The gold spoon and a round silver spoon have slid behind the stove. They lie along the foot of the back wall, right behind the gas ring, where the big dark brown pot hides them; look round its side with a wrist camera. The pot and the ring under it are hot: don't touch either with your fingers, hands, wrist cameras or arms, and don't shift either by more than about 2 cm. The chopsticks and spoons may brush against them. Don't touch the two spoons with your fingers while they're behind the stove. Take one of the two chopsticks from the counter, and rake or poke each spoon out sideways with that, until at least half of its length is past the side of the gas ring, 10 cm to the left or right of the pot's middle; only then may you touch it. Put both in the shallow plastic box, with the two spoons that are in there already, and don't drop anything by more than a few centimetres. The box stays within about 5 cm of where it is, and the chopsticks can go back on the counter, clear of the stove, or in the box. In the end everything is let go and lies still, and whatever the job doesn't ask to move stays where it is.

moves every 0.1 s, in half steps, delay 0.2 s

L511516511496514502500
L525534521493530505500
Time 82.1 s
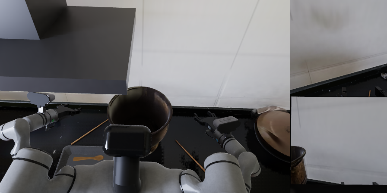C544 R576684414476528593597502525066e566674295 L419681419526555579595501468066e414671321

L529536527493534505500
L527532527493534505500
L527532527493534505500
L527530527493534505500
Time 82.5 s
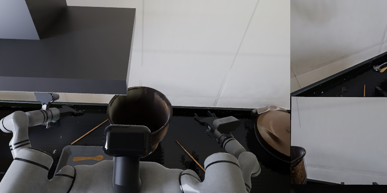C544 R576684414476528593597502525066e566674295 L425690423541561568585501447066e409667327

L525528525495532505500
L521522524497526504500
L517516520497520504500
L510506513498512502500
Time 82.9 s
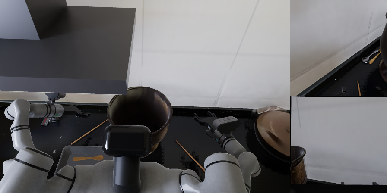C544 R576684414476528593597502525066e566674295 L429697427553566554571501429066e405660336

L507504511498508500500
L509508509498510502500
L511506509498512502500
L509506511498510500500
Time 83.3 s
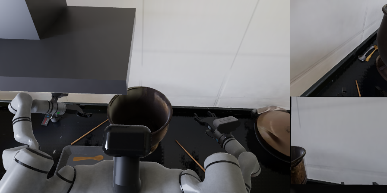C544 R576684414476528593597502525066e566674295 L431700429556568548564501423066e404655342

L507506511498508500500
L509506509498508502500
L509506509498508502500
L505502505
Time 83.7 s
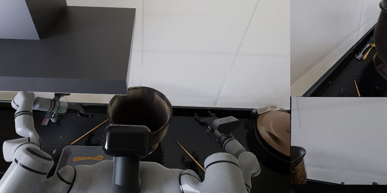C544 R576684414476528593597502525066e566674295 L433702430558569543559500419066e404651347

L500496504
hold
hold
hold
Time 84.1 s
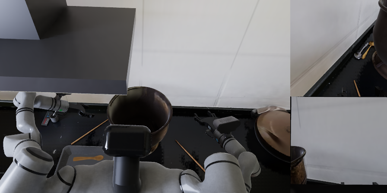C544 R576684414476528593597502525066e566674294 L434702431559570541557500418066e404649349

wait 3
R505514473498496498477
R512528448496492498477
R519538437494492499485
R517536438496492498487e524480451
R516536436496492498489e526476451
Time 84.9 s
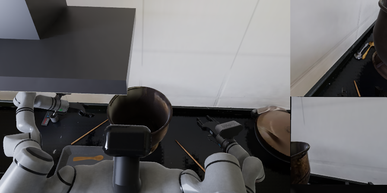C544 R577689406472530591596501529044e568672290 L434702431559570541557500418066e404649349

R522536433494492497493
R518534435494490499500
R517534438496490498500
R517534438496492498500
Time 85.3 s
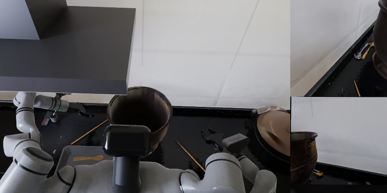C544 R580696393466533588593501536033e571669282 L434702431559570541557500418066e404649349

R515534436494492499500
R516534436494492499500
R517532438496492497500
R515532438496490497500
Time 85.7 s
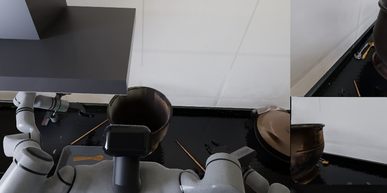C544 R583703380461537584591500542033e574666279 L434702431559570541557500418066e404649349

R515534436496490498500
R517532438496492498500
R517532438494492499500
R517532438494490499500
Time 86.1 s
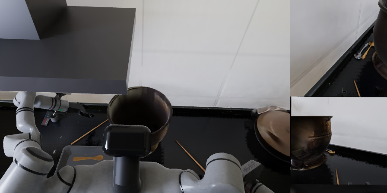C544 R586710367456540580587499548033e578663277 L434702431559570541557500418066e404649349

R515528444496492498500
R508516467
R507514473498496498500
R507516471498494498500
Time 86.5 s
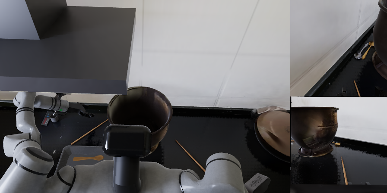C544 R589716356452543577585500553033e583660277 L434702431559570541557500418066e404649349

R507514471498494498500
R505510477
R504510481498496500500
R502508486
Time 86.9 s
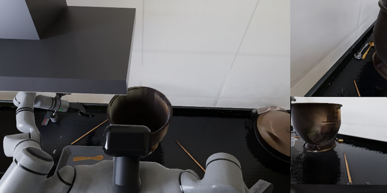C544 R590719350451544575583499555033e586659278 L434702431559570541557500418066e404649349

R503506488
R503506488498498498500
R503508488
R503506488
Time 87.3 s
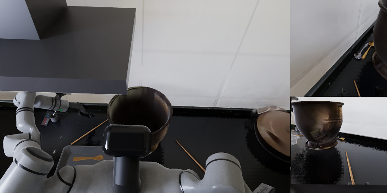C544 R591721347449545574582500557033e588658279 L434702431559570541557500418066e404649349

R501504492
Re509496507
hold
hold
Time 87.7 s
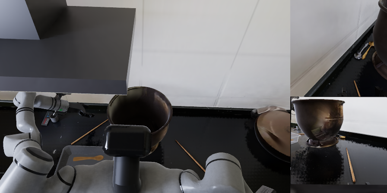C544 R591721346449546573582500557033e588657279 L434702431559570541557500418066e404649349

hold
hold
R497502506500498500494
R495504511500498500494
R493506513
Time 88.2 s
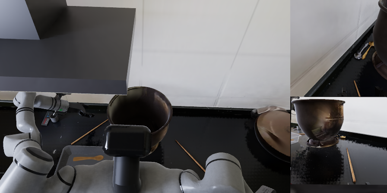C544 R591722346449546573582500557031e589657280 L434702431559570541557500418066e404649349

R491506511
R489506511
R489508511
R489508511
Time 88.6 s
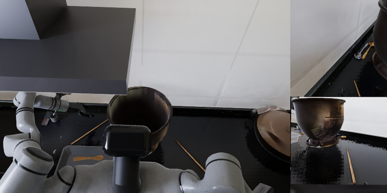C544 R590722348449546573582500558028e588658280 L434702431559570541557500418066e404649349

R489506511
R491506513
R491506513
R490506513
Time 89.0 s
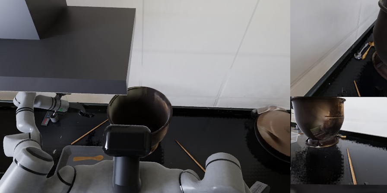C544 R588724351449546573582500558028e587659281 L434702431559570541557500418066e404649349

R489506511
R491506509
R493506509500500500494
R491506511500500500494
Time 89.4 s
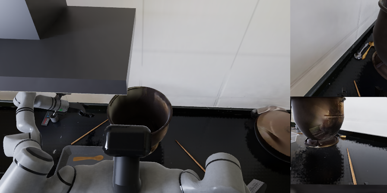C544 R587725353449546573582500558028e586660281 L434702431559570541557500418066e404649349

R490506513
R490506513
R489506511
R491506511
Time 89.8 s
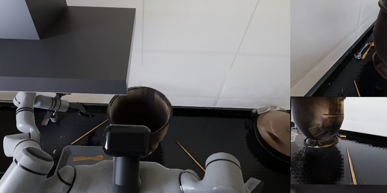C544 R586726355449546573582499558022e585661282 L434702431559570541557500418066e404649349

R491508511
R490506513
R490506513
R490506513
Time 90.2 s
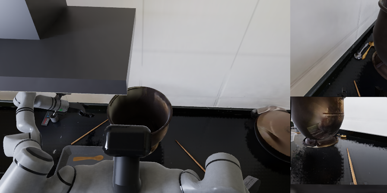C544 R584727357449546573582499558022e584662283 L434702431559570541557500418066e404649349

R491506511
R491506511
R491506509
R493506507
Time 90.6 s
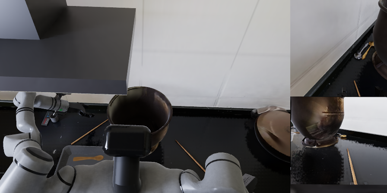C544 R583728360449546573582499558022e583663283 L434702431559570541557500418066e404649349

R496508502
R498510500
R498510500
R498510500
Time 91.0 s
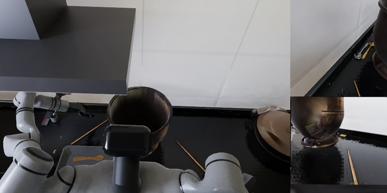C544 R582730360449546573582500558022e583664285 L434702431559570541557500418066e404649349

R500510500
R500500500
R500500500500500500500
hold
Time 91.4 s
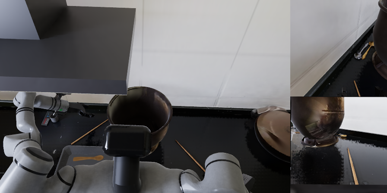C544 R582730361449545573582500558022e583664286 L434702431559570541557500418066e404649349

hold
hold
hold
R500502500500500500494
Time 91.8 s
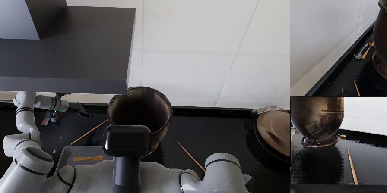C544 R582730361449545573582499558022e584664286 L434702431559570541557500418066e404649349

R500504500500500500494
R500504500500500500480
R500502498498500500483
R500502498498500500493
R502502498500500500495
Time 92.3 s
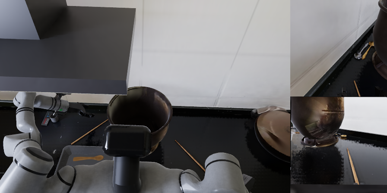C544 R582731361448544573582499558006e584664286 L434702431559570541557500418066e404649349

R500502498500500500495
R500500500500500500495
hold
hold
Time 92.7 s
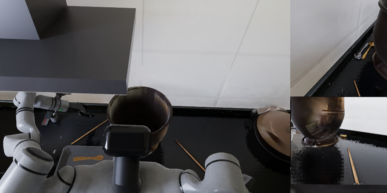C544 R582731361448544573581499558006e584664286 L434702431559570541557500418066e404649349

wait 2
R501470512500496496495
R501442524499492492495
R499444542500486486495
R498464555498482482495
R499468563498482482495
R499468563500480482495
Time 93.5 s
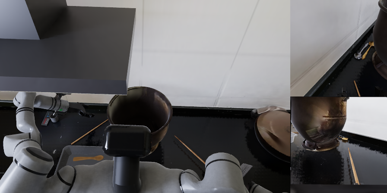C544 R582721369446550568576494565006e585662285 L434702431559570541557500418066e404649349

R500468564500478480495
R500468564500480480495
R500466564500480482495
R498468565498480482495
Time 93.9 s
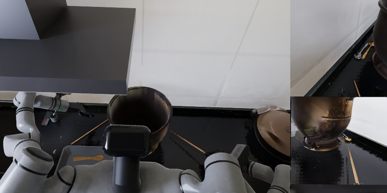C544 R581715382444558560565486574006e592659294 L434702431559570541557500418066e404649349

R498466565500480482495
R500466564500480482495
R500468564498480482495
R498466565500480482495
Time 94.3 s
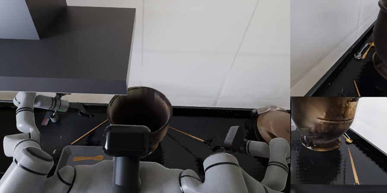C544 R581709394444565551553480583006e598654308 L434702431559570541557500418066e404649349

R498464565500480482495
R500466564498480482495
R499466561500482482495
R497474541501488488495
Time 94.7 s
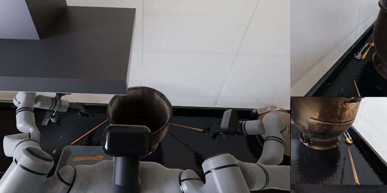C544 R581704407446573542538476589006e601646324 L434702431559570541557500418066e404649349

R498480530499490492495
R499484528499490492495
R498480532501490492495
R497486525499492494495
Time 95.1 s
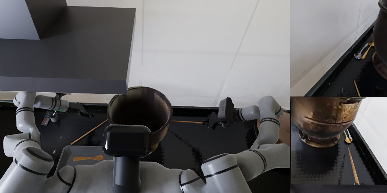C544 R581700414449577538529474592006e600638336 L434702431559570541557500418066e404649349

R498488520500494496495
R498488516500494496495
R498490514500496496495
R498490514500496496495
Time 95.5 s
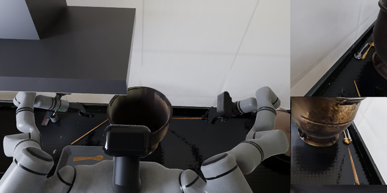C544 R581698418450579535523474594006e598633343 L434702431559570541557500418066e404649349

R500492514500496496495
R498490514502496496495
R497492508
R500496502
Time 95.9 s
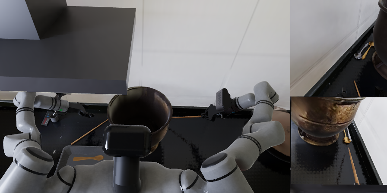C544 R581696421451581534520473594006e596629347 L434702431559570541557500418066e404649349

hold
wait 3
R483508506512492501495
R467516512524484499495
R461526511526482501495
